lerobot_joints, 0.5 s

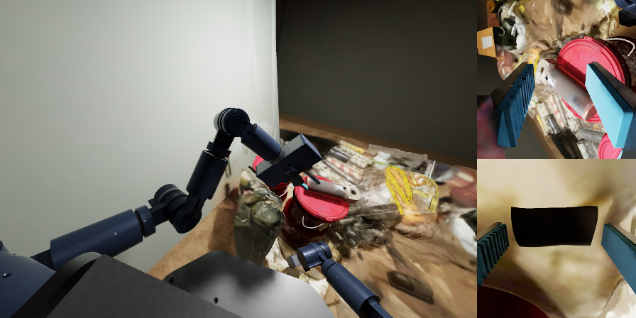R joints 129 -114 66 12 -2 -47 0, 485 -196 -358, 14 9 -99, -57 82 0, 65. L joints 19 116 92 63 -30 -100 -54, 504 -95 224, 19 -73 -65, -17 63 -76, 34. Torso joints 55. Base. Head 18 42. Camera 146 26 593, 71 23 -66, 31 -95 1
{"right_j1.pos": 128.7, "right_j2.pos": -113.9, "right_j3.pos": 66.0, "right_j4.pos": 12.3, "right_j5.pos": -2.2, "right_j6.pos": -47.1, "right_j7.pos": 0.1, "right_grip.pos": 71, "left_j1.pos": 18.8, "left_j2.pos": 116.2, "left_j3.pos": 91.8, "left_j4.pos": 63.3, "left_j5.pos": -30.5, "left_j6.pos": -100.4, "left_j7.pos": -54.1, "left_grip.pos": 37, "t1.pos": 54.8, "forward.pos": 0.0, "left.pos": 0.0, "turn_left.pos": 0.0, "pan.pos": 17.9, "tilt.pos": 41.9}

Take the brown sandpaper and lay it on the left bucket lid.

{"right_j1.pos": 128.8, "right_j2.pos": -113.7, "right_j3.pos": 66.0, "right_j4.pos": 12.1, "right_j5.pos": -2.3, "right_j6.pos": -47.6, "right_j7.pos": -0.1, "right_grip.pos": 71, "left_j1.pos": 18.8, "left_j2.pos": 116.2, "left_j3.pos": 91.8, "left_j4.pos": 63.3, "left_j5.pos": -30.5, "left_j6.pos": -100.4, "left_j7.pos": -54.1, "left_grip.pos": 37, "t1.pos": 54.8, "forward.pos": 0.0, "left.pos": 0.0, "turn_left.pos": 0.0, "pan.pos": 17.8, "tilt.pos": 41.8}
